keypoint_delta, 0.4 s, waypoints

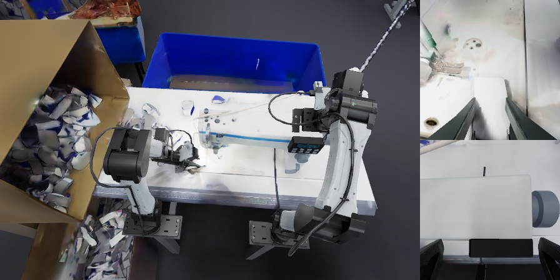R 311 593 423, 3 88 48, 100 -1 -6, 98. L -54 892 437, 83 55 8, 9 1 -100, 31. Camera 905, 0 85 52, 100 0 0

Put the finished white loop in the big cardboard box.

L493488499498501502499502493
